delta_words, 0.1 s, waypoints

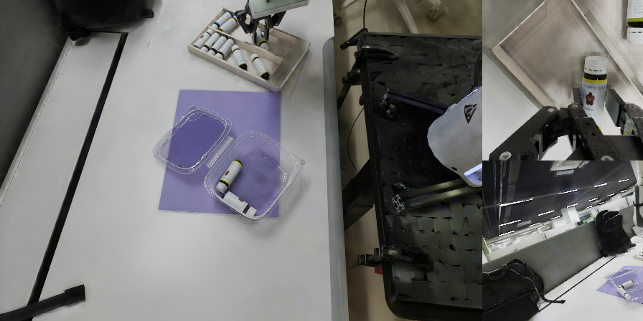R 45 646 705, 0 100 -1, -95 0 -31, 32. Camera 668, -1 90 45, 100 1 0

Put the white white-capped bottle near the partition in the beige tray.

R up 25 near 4 cw 1 open 1
